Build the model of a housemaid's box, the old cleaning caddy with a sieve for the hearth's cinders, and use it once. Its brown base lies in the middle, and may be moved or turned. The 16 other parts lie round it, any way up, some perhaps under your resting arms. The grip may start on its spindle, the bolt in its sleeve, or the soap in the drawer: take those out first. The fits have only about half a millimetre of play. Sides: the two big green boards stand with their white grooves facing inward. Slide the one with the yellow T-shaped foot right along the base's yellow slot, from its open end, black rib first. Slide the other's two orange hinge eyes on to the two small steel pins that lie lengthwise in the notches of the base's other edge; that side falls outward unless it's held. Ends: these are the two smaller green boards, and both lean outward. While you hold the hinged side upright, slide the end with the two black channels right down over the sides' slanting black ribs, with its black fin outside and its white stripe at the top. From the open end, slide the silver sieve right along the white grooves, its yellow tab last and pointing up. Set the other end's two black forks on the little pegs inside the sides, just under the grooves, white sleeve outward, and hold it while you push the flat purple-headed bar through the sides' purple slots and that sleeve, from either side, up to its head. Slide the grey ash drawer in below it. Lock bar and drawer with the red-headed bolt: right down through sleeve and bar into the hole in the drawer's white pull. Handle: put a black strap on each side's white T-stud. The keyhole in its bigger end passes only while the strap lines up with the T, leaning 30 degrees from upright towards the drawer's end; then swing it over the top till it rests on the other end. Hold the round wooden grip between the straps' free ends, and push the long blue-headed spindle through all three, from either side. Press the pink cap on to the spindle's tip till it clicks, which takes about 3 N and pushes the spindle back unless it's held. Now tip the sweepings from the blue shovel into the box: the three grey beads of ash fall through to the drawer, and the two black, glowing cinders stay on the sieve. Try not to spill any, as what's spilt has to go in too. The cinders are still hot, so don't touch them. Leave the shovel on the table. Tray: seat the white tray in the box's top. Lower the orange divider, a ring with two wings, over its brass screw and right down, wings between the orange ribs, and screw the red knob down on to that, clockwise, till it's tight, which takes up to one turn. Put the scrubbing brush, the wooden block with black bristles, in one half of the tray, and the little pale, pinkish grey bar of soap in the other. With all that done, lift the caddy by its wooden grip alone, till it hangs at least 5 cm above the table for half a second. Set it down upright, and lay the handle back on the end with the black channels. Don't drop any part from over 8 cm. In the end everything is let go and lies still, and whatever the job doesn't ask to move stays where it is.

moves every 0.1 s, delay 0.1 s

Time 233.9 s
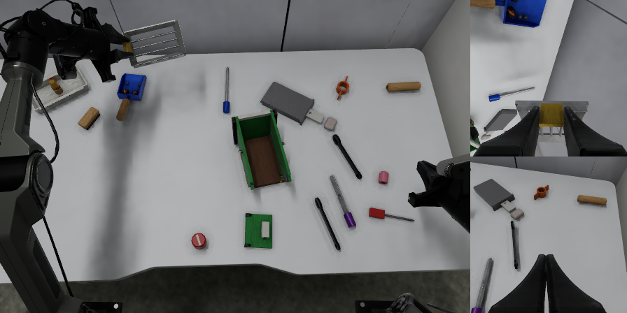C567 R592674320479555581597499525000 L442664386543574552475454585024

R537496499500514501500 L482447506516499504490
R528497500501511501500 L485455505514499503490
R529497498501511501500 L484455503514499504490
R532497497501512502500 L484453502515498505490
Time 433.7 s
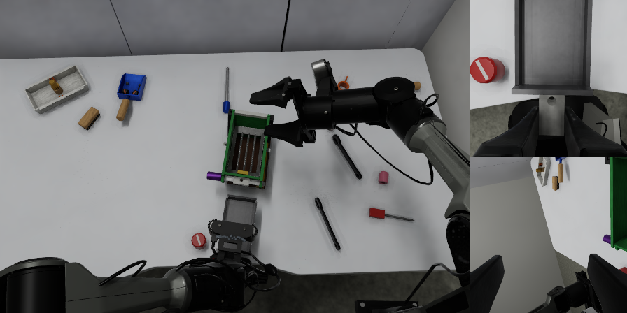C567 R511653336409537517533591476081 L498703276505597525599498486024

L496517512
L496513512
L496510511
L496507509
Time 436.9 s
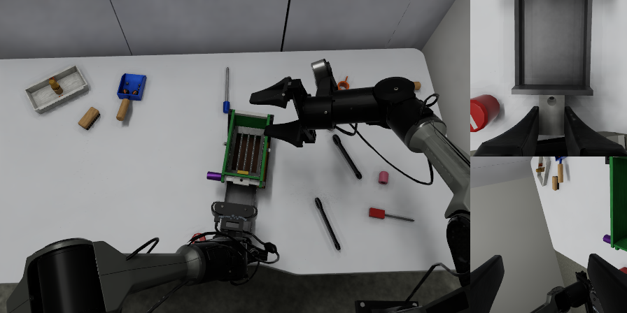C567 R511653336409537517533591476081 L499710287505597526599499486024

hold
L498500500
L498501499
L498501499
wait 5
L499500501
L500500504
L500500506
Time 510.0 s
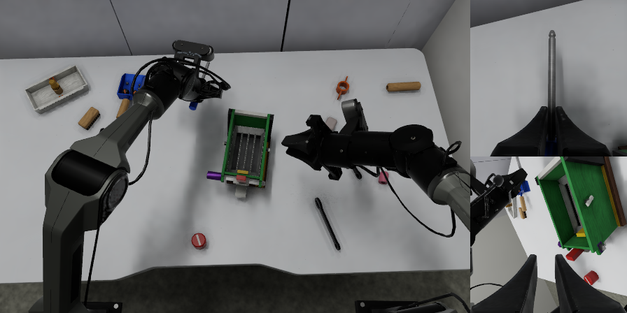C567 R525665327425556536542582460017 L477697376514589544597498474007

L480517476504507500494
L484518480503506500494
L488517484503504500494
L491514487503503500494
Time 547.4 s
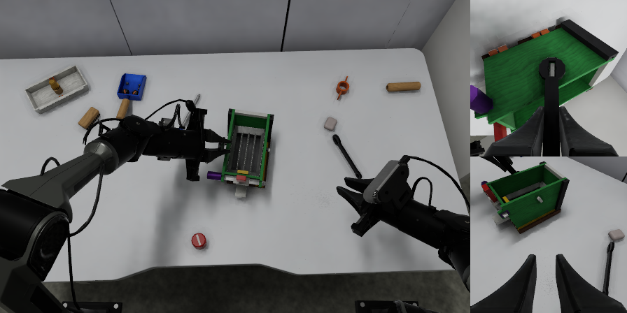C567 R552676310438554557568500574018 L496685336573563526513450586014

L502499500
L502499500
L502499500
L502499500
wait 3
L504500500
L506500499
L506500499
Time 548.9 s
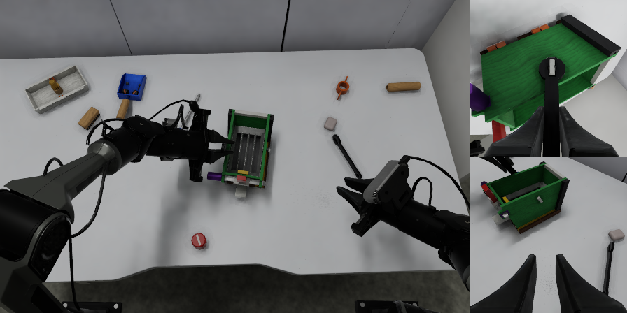C567 R552676310438554557568500574018 L497684336573563526513450586014

L500497506484501501490
L499496506479501502490
L498497505478500503490
L498497503482500503490
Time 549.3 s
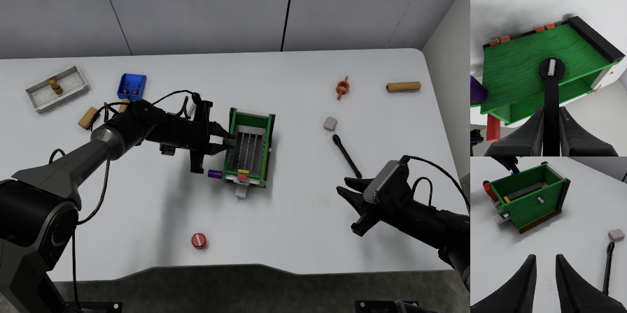C567 R552676310438554557568500574018 L498684338572567516514463592014

L498499501488500502490
L497500499494500500490
L497500498497500500490
L497500498
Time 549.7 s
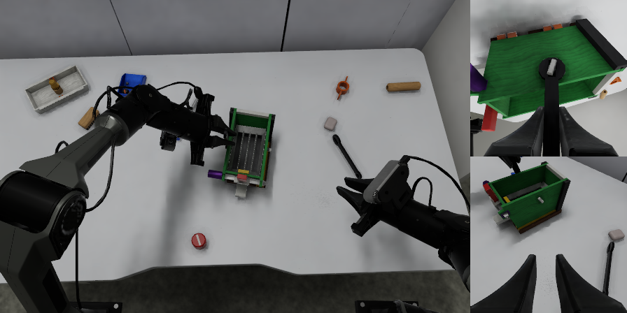C567 R552676310438554557568500574018 L498683339571570508514474595014

L497500498
L497500498
L498500499
L497500499
L497500499
L498500498
L498500498
L497500499
L497500499
L498500498498500499518
L497500499498500499518
L497500499498500499514
L497501500
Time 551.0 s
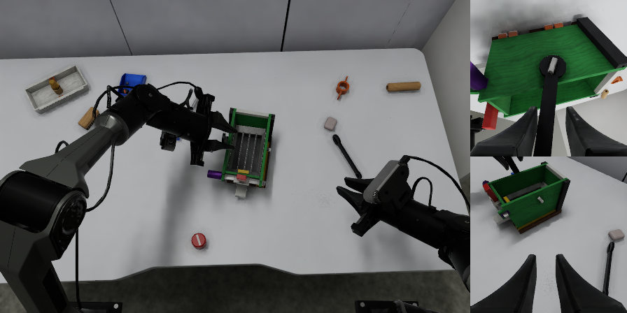C567 R552676310438554557568500574018 L499683339571570507515474595029

L497501500
L497501500
L497501500
L496498503494494497500
L495495505489489495500
L495493507485485493500
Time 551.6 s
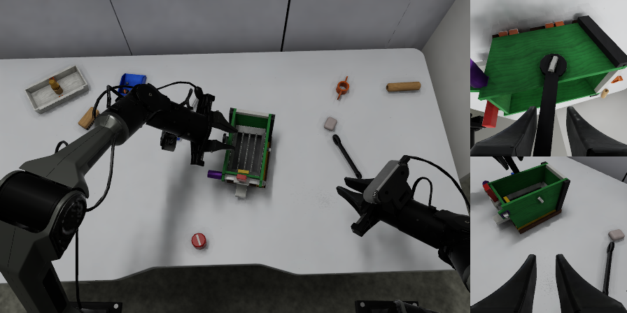C567 R552676310438554557568500574018 L499682339572569507511478597030

L494493508483483492500
L497494510483483491500
L499495510483484491500
L501496510482485491500
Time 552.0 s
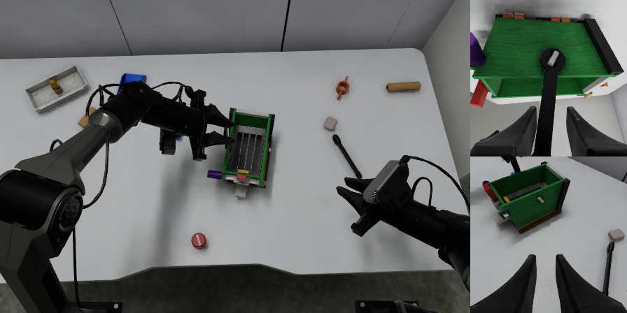C567 R552676310438554557568500574018 L498680341576564509495492600030

L502496511482485490500
L503496513482485489500
L503497514482485489500
L502496515482486488500
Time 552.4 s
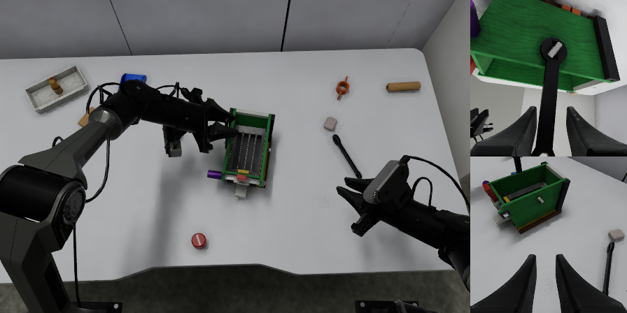C567 R552676310438554557568500574018 L500679345581558511479511597030

L501496516482487488500
L500496517482487487500
L500497518482488487500
L500498519482488486500
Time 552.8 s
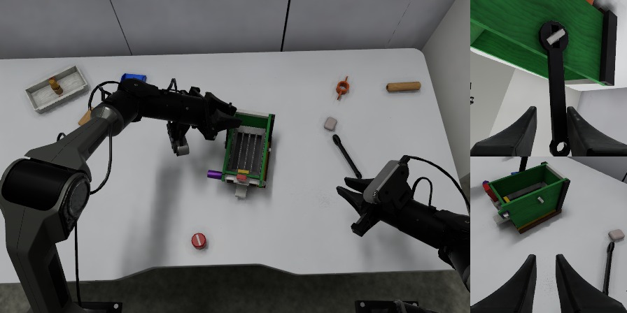C567 R552676310438554557568500574018 L501678350586549513468531590030

L500499520482489486500
L500500520482489486500
L500501520482490486500
L500505519480491487500
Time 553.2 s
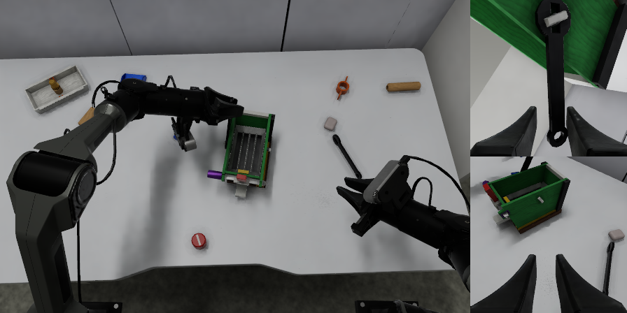C567 R552676310438554557568500574018 L502678356590540516464551578030

L500508518479491489500
L499512516478491492500
L498514514477492494500
L498516513477492494500
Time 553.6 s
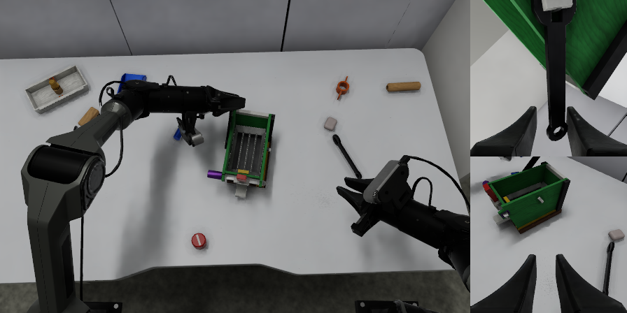C567 R552676310438554557568500574018 L503682362593534517463572559030

L497517512476492494500
L494513507481493495500
L490508504485495496500
L486502501491497498500
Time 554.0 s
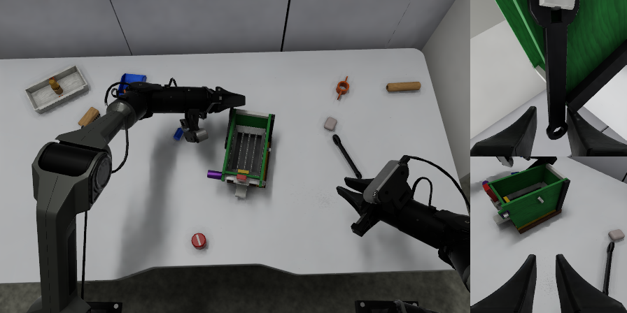C567 R552676310438554557568500574018 L503686365593533518462582542030

L485500499494498498500
L485499497496499499500
L489499496
L490498495
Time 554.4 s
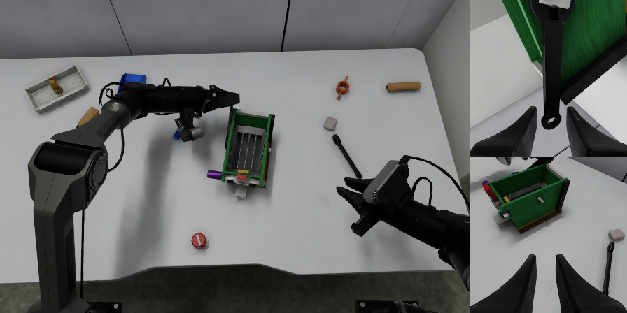C567 R552676310438554557568500574018 L500686366593533518463585537030

L489498495
L488498494
L487499495
L490500495
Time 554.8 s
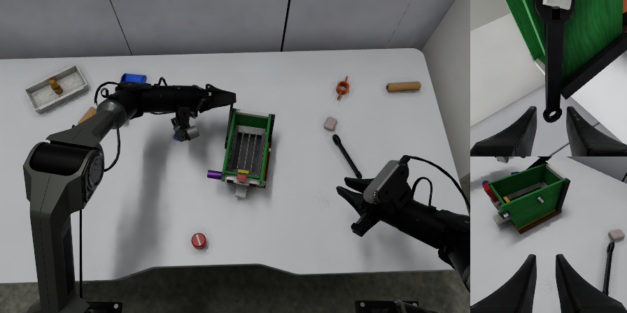C567 R552676310438554557568500574018 L498685365593532518463585537030

L493500495
L495501495
L496501495
L496501496
L496501496
L496501496
L496501496
L495501496
L496501496
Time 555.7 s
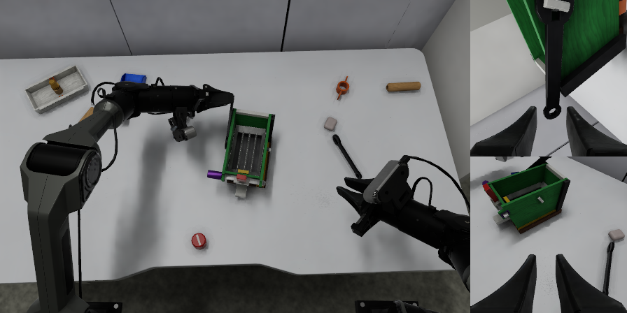C567 R552676310438554557568500574018 L497685365593532518463585537030

L497501498
L498500498
L498500498
L498500498
L499500499
hold
hold
L498500499
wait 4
R506505512500504501513
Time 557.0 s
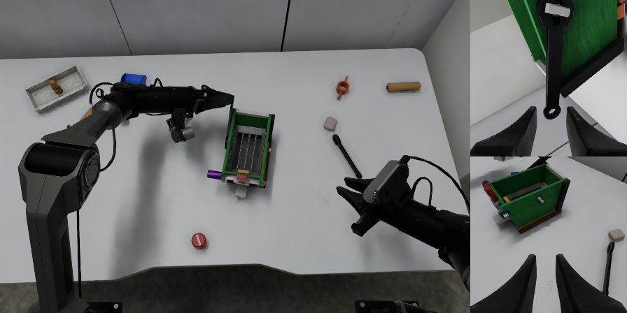C567 R552676310438554557568500574018 L496685364593533518463586536030

R513511525500509501513
R517512531502511501507
R523517534501514499500
R525520532500514497500
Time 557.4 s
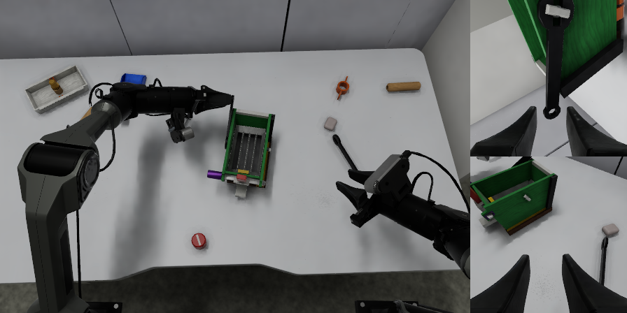C567 R555681316441553561573503568031 L496685364593533518463586536030

R524521528499513496500
R525525524497513495500
R524527520496512495500
R523527517496511495500
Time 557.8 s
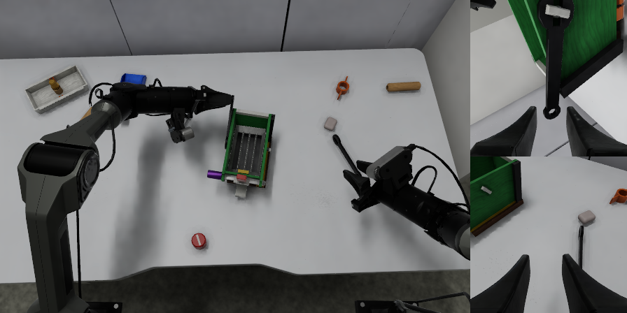C567 R562689324452557566582503557031 L496685364593533518463586536030

R517518511497507496500
R514516508498506496500
R512515505497505496500
R512515505497505496500
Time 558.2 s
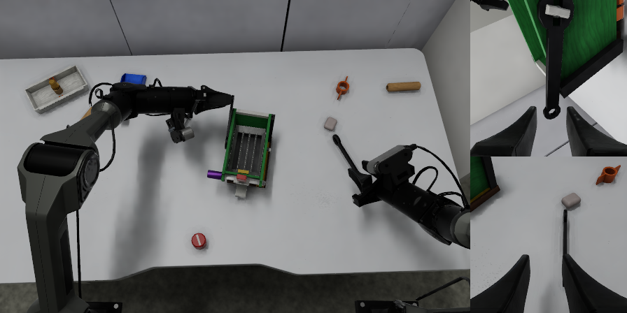C567 R567696327459562567587503550031 L496685364593533518463586536030

R511513504497504496500
R509510503498503497500
R507508503498502497500
R507507503498502497500
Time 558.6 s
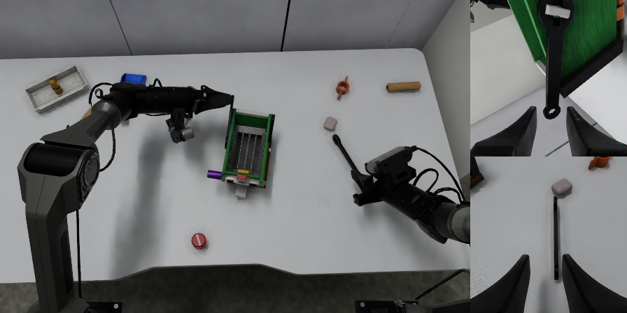C567 R570700328464565567589502546031 L496685364593533518463586536030

R507508503499502497500
R507508503499502497500
R505506503499502498500
R504502502
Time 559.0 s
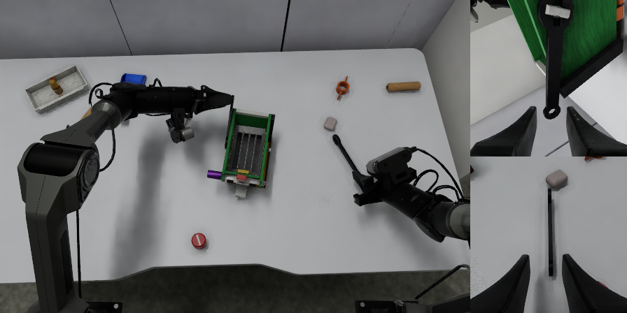C567 R572703328467567566590502544031 L496685364593533518463586536030

R502500502
R502500502
R502500502
R501500502
R501499502
R502499502
R502499501
R502499501
R502499502
R502499502
R502499502
R502499501
R499505508
R496509512
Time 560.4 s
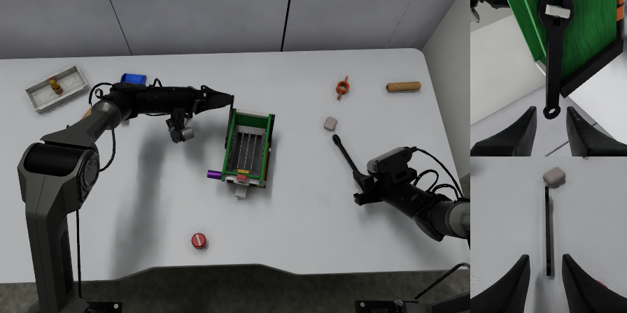C567 R572704328467568566590502543031 L496685364593533518463586536030

R495511515
R495509514
R495507512
R495505511
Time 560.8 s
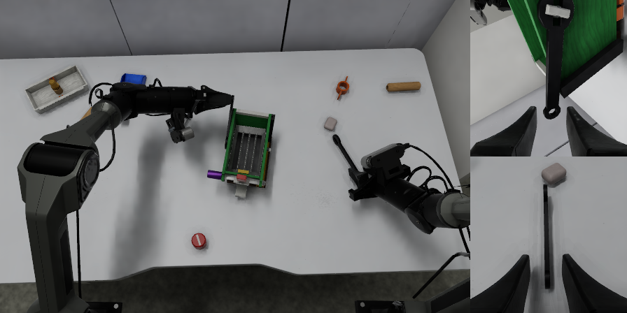C567 R571708332468569565590502543031 L496685364593533518463586536030

R496503510
R496503509
R496503509
R495503509
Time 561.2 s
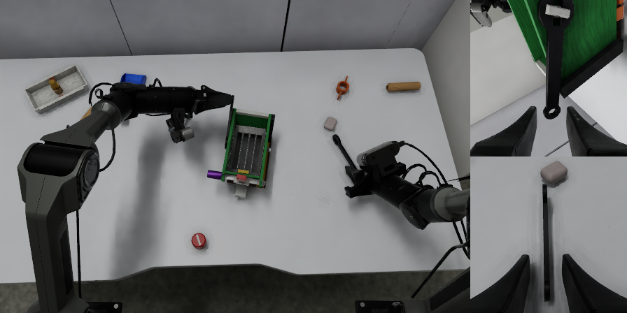C567 R570710334468569565590502543031 L496685364593533518463586536030

R497500507
R498498505
R498497504
R498497504
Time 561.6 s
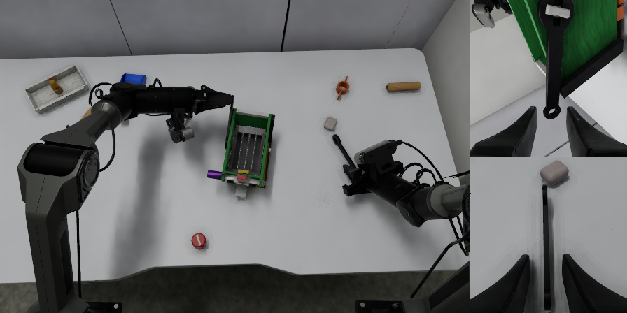C567 R569711335468569565590501543031 L496685364593533518463586536030

R498498503
R499498503
R499497503
R499497503
R499497503
R499497503
R499497503
R499497503
R499497502
R499498501
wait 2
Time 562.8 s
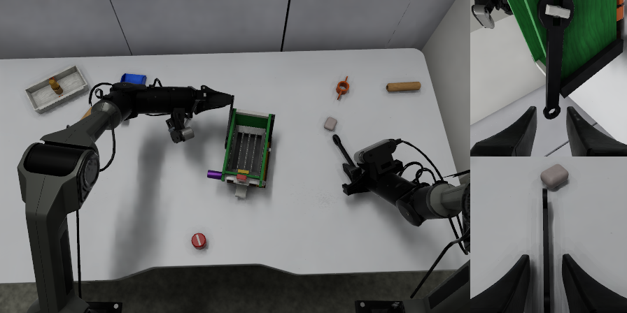C567 R569711336468568565590501543031 L496685364593533518463586536030

R499499500501500500469
R499499500501500500469
R500500500501500500483
hold
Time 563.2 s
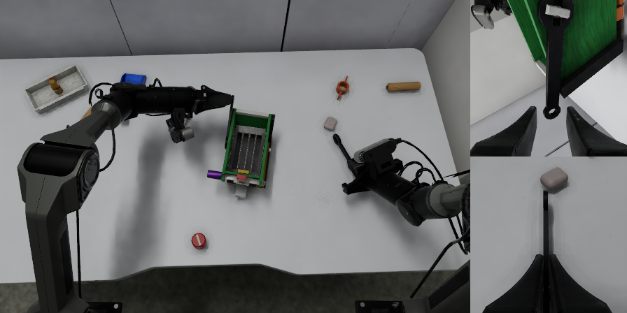C567 R569710336468568566590500543005 L496685364593533518463586536030

R500501498
R500501498
R500501498
R500501498
R500501498
R500501498
R500501498
R500501498
hold
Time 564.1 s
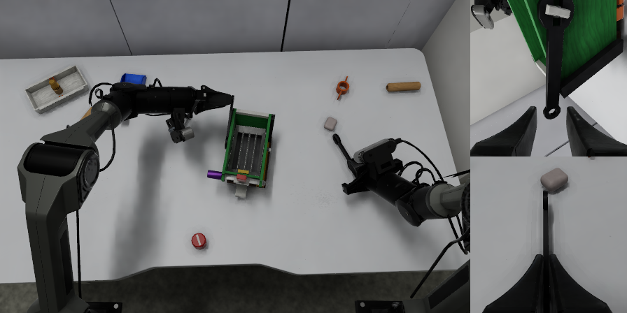C567 R569710336468567566590500543005 L496685364593533518463586536030

hold
hold
R500487500 L496504500505501505523
R500474500 L492507500510502511523
R491466507501501501496 L489508502512503514512
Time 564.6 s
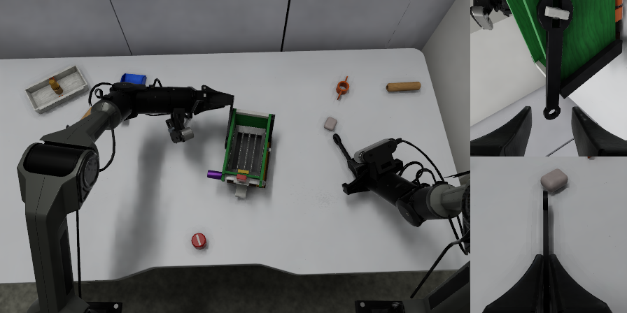C567 R569709336468567567590501543005 L495685364592534517462585537046

R483465515503500501496 L487509504513503515500
R481469519505500502496 L488508504511502513500
R477470521506501503496 L488506506512502512500
R473472521506501504496 L488505506512502512500
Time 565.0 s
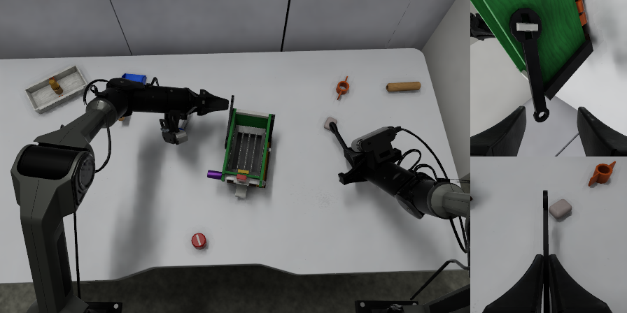C567 R564699340466565568590501543005 L492688363588545518453574548053

R469471522506502505496 L488505506512502512500
R467470519506502506496 L487504507512502512500
R465470516506502507496 L486504507512502512500
R464470514505502507496 L485504507512502513500
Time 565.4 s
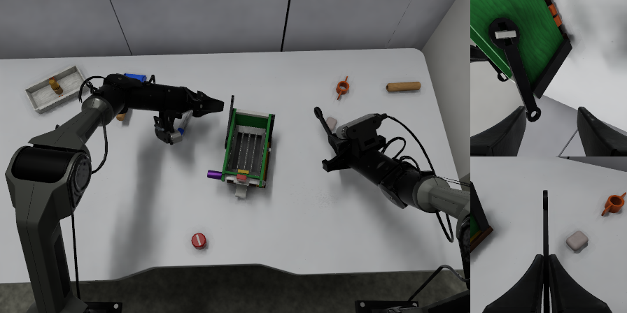C567 R553692345463559572590504543005 L488689364583553520446562557053

R462472511505501508496 L485504508512502513500
R461474509504501508496 L484504508512502513500
R460475507504500508496 L484504508512502512500
R459477506504500509496 L484502509512502512500
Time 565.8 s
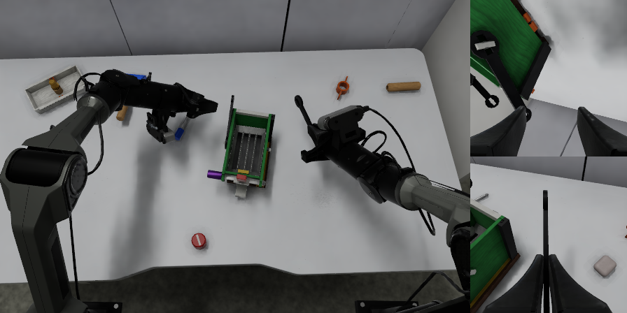C567 R540686348459553574590510543005 L484689365576561523442548566053

R458480505503500509496 L484502509512502512500
R456482505503500510496 L484501509512503512500
R455485502503500510496 L483501510512503513500
R454487499502500510496 L482500510512503513500
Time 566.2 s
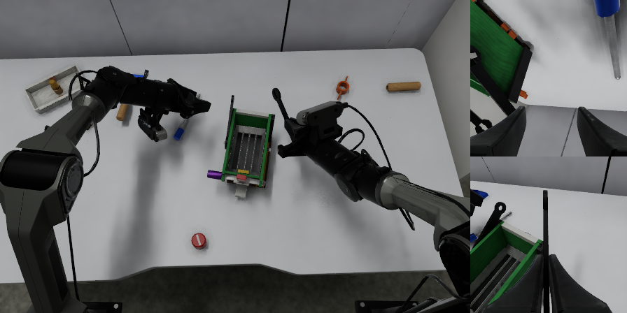C567 R527681348454547575588518543005 L480690367570566527439534572053

R454487498502500510496 L482499511512502513500
R455489495502500509496 L483496512513503512500
R455490492501501509496 L482496512513503512500
R455491490501501509496 L482496512513503512500
